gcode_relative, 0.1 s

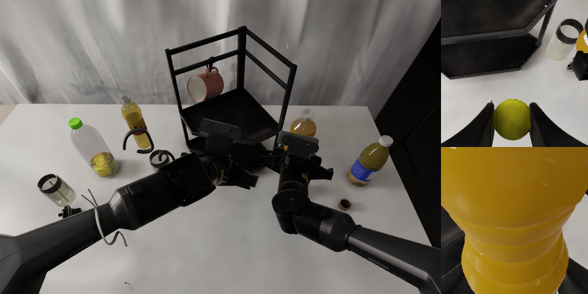R 387 -154 215, 89 -23 -39, -25 -97 0, 60. L 321 14 241, 61 -23 -75, -35 -94 1, 32. Camera 2 1 717, 62 5 -79, 5 -100 -3

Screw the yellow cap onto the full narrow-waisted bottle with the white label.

T1 G91 G1 X-3.9 Y6.9 Z-12.0 A-0.3 B-0.1 C2.8 S20.0
T2 G91 G1 X0.0 Y0.0 Z0.0 A0.0 B0.0 C0.0 S28.4
